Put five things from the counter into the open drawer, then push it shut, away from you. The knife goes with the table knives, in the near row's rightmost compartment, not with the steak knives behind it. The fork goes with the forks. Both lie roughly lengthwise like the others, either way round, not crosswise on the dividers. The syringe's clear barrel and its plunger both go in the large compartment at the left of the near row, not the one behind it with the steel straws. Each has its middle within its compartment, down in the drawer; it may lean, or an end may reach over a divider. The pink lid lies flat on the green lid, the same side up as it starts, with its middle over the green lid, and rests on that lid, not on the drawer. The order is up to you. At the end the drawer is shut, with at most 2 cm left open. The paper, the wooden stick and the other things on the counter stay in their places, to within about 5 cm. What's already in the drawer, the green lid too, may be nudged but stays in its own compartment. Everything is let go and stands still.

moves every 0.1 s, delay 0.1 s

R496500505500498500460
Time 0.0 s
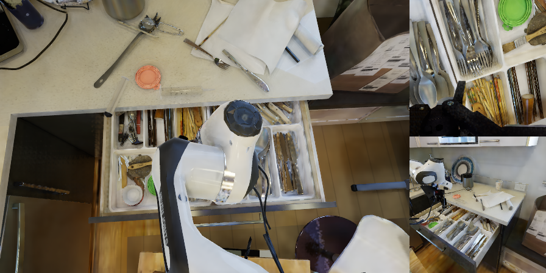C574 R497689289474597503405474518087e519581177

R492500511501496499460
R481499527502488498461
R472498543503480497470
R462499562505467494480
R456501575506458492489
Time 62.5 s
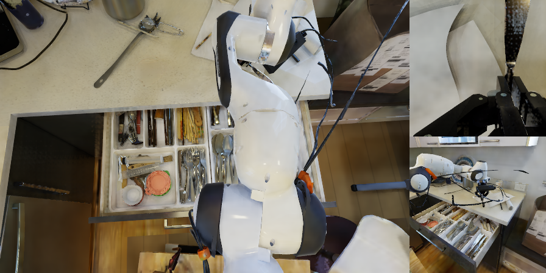C574 R538700372494599509429502430011e526619247

R502491495
R502494497
R501498499
hold
R501503501
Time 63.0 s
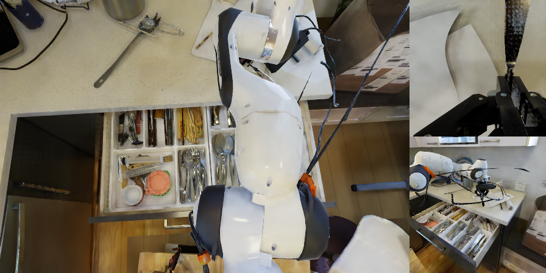C574 R539697370494599509429501430011e526618246

R501502501
R501502502
R501501502
R501501502
R501501502
R501501502
R501501502
R504501497
R507501491
R517502475500503499490
R526501459501506499490
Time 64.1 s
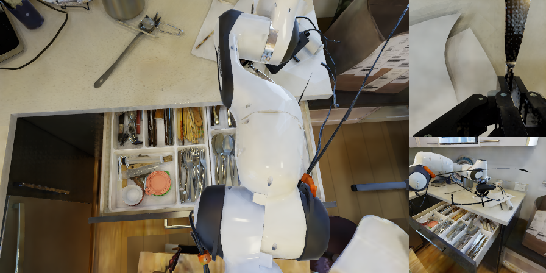C574 R541699369494600508428501430011e527615243

R535499439501511499490
R540496424501516500490
R540496413501520500490
R538497408501524500490
R535504407502527500490
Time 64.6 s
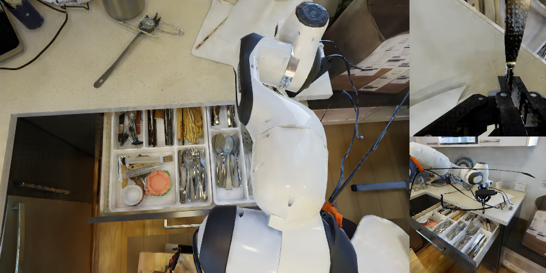C574 R559700348498600509418504443011e528602232

R534510408502529500490
R533521412502529499490
R532530417502529499490
R528543427502527499490
R525553435502525499490
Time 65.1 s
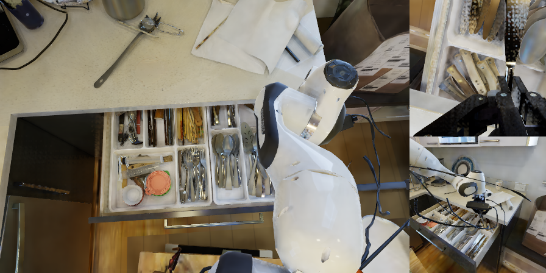C574 R575709319502600509404505473011e530592218

R520564449502521499490
R516572461502517499490
R510574476503513500490
R508575487502509500490
R505562497502506500490
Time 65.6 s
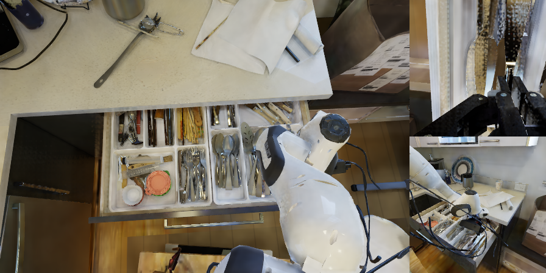C574 R581735302506599509401506490011e532594220

R504549503502503500490
R503534506502502501490
R504523509502502501490
R505512510503502501490
R505506511503502501490
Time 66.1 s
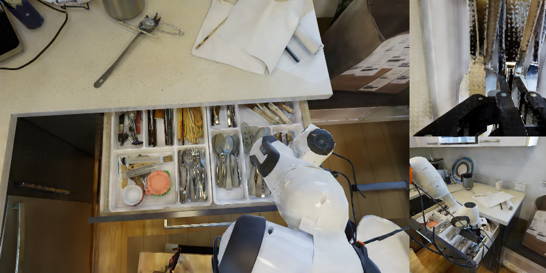C574 R581749300506599509401507491011e535600229

R504502510503502501514
R503501509502502501514
R503501509502502500514
R503502508502502500506
R502502507
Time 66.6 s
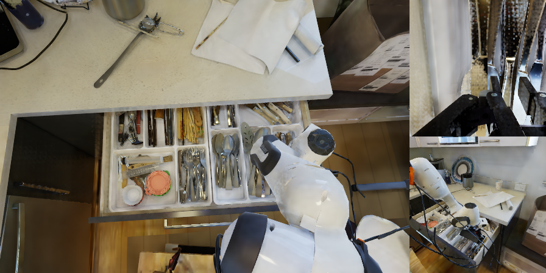C574 R582749302506599510401507492025e536601229

R502503504
R501503502
R501502501
hold
hold
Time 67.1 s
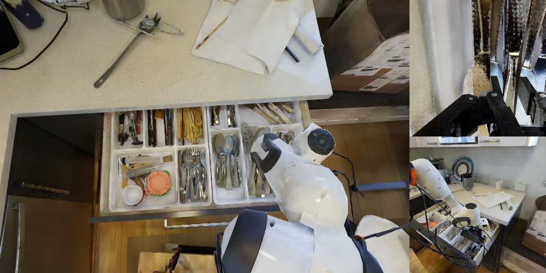C574 R582750303506599511400507494025e536602230

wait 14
R499492498
R499484498
R497464494
R495445489
R489426476495500501474
R482413465492501502474
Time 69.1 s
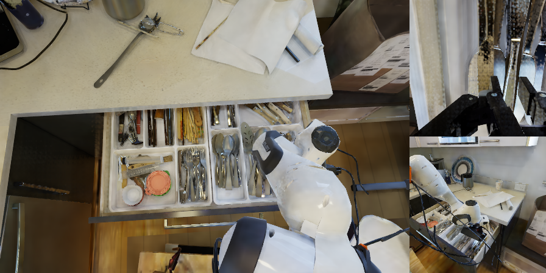C574 R583739304506599512401507492022e534597223

R473414449489502502478
R466419436488503502488
R459438421486503501500
R455453412486503501500
R452472406485503501500
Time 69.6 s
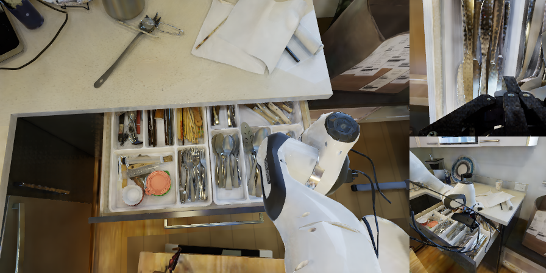C574 R573712286504600497401503490000e528584197

R452484404486503500500
R452493404486503500500
R452498405487503499500
R455511409489503499500
R459523412491503498500
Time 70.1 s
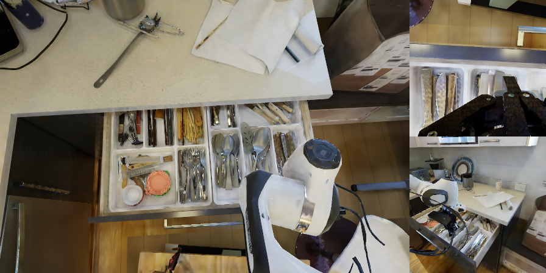C574 R555709254500598479401498490000e524581173

R469545428495503497500
R478563443497503497500
R489566466499503496500
R497563480499503497500
R503548490498503497500
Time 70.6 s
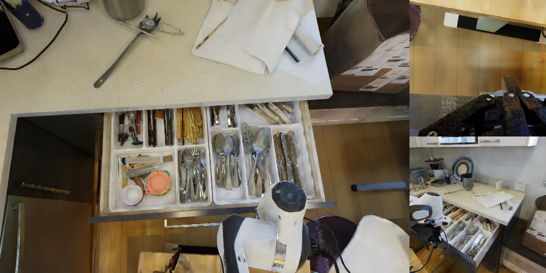C574 R545728235500597477401498490000e523582168

R506537495497502497500
R507524497497502497500
R507514498498502497500
R507507499498503497500
R507503501499503497500
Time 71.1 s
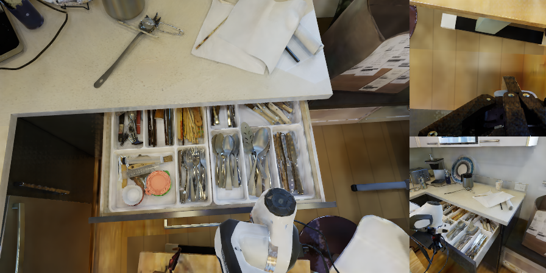C574 R545737234500597475401498490000e525581179

R507502501499503497500
R507502501499502497500
R506502500499502497500
R505502500
R503501500
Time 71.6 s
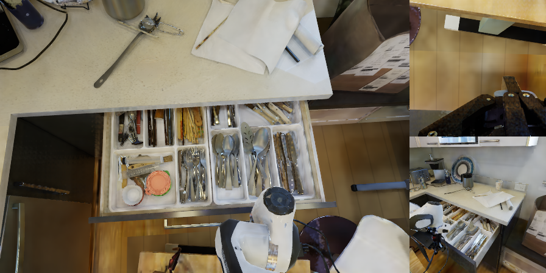C574 R547737234502597475400500492000e525581181

hold
hold
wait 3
R498500504
R498500508
R497501520502500501500
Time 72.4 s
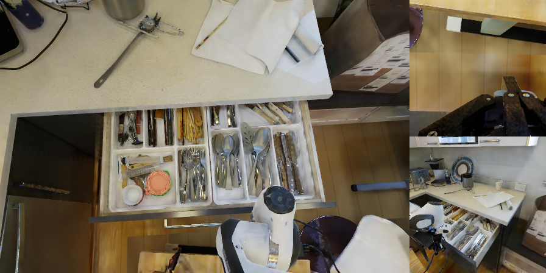C574 R547737235503597475400501493000e525581183

R496502530503500501500
R494504546505500501500
R492506557507500501500
R491506576511500501500
R491507589515499501500
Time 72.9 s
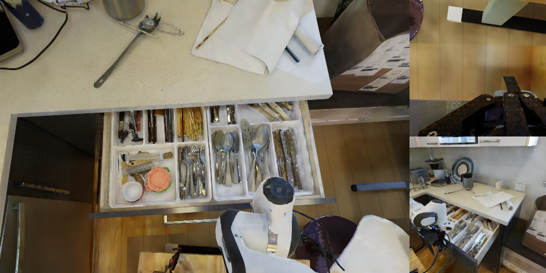C574 R547737246503598480400501494000e525582189

R491507596517498500500
R490508597517498500500
R490508594517498500500
R491508591517497501500
R491508589517497501500
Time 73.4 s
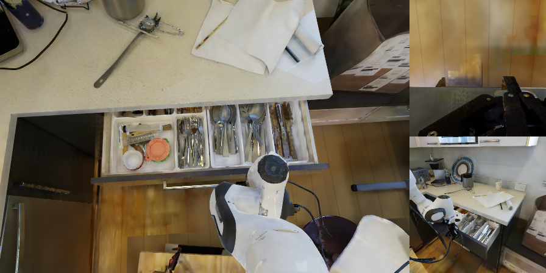C574 R544738277503600501400503495000e524585204

R491507587517497501500
R492506587517498500500
R492504588517498500500
R493503589516498500500
R493502589516498501500
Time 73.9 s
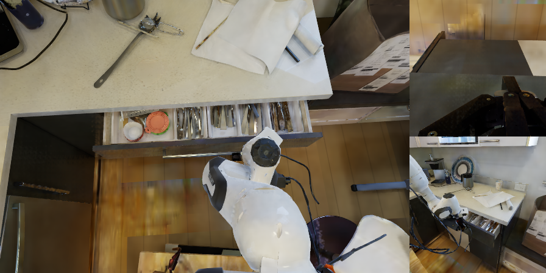C574 R542740305504598521400505495000e523592219

R493502585514498501500
R494501580513498501500
R494501568510498501500
R495501557508498501500
R495500545506499501500
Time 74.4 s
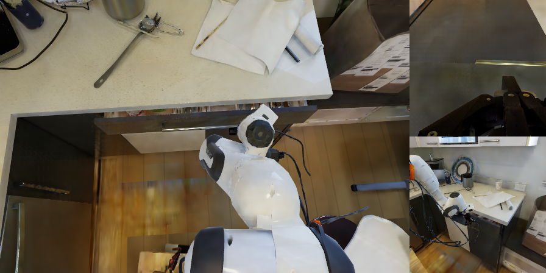C574 R540740329503594534400505495000e525600230

R496500537505499501500
R496499529504499501500
R495499525504499501500
R495498519503499501500
R495497515
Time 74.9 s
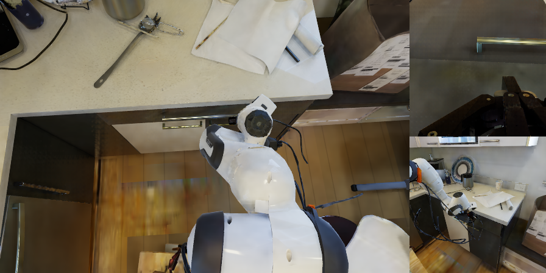C574 R540741337503593537400506495000e525604235

R495496512
R494496510
R494495510
R494495509
R495495508
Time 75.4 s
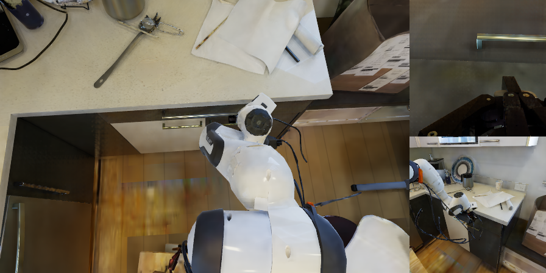C574 R540741339503592538400505495000e525605236

R496496507
R498496504
R500498502
hold
R501499499
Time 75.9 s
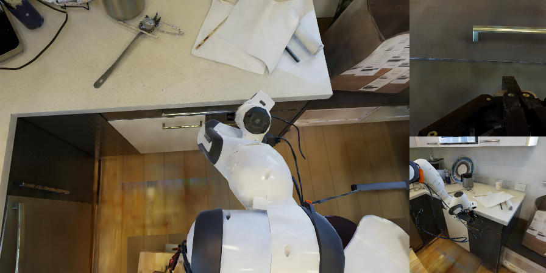C574 R538740341502592539400505494000e525605235

hold
hold
R501499499
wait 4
R502498491
R502496484498500500500
R503487464493500501540
R504478443489499502540
R503467427484499503540
R504458417482499503540
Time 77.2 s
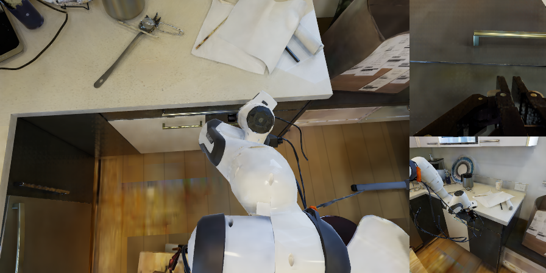C574 R540736335500594534400503494021e525601230

R502461426485499502540
R500468437489499501540
R498484452492500500540
R497497463494500499540
R498505472495500499531
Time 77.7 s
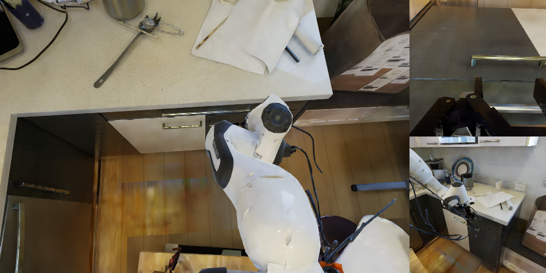C574 R541723321497597525400499492065e524591216

R499509476495501499522
R499508479496501499513
R500507480496501499500
R499505483497501499500
R499501488
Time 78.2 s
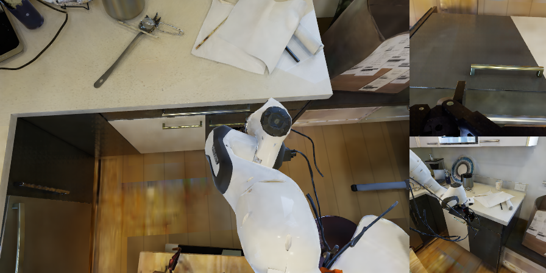C574 R541726316498598521400500491087e524590215

R499499494
R499497498
hold
hold
hold
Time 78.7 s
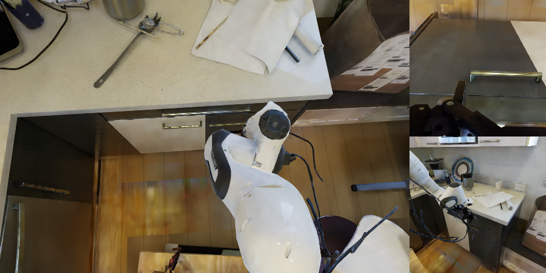C574 R540725315499598521400500492087e524589213

R501502501
R501502501
R501502501
R501502501
R500502501
R500502501
R500502501
R501502501
R501502501
R501502501
R501501502
R501501502
R501500502
R501500502
R501500502
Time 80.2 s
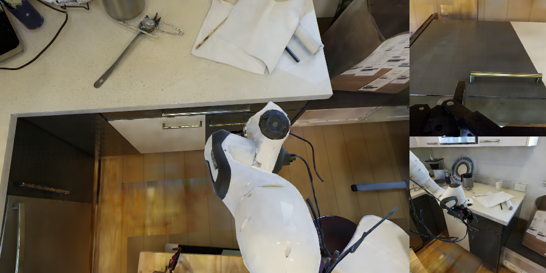C574 R540725314499598520400500492087e524589213

R501500502
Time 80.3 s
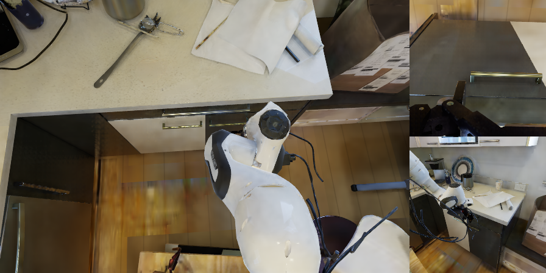C574 R540725314499598520400500492087e524589213

done
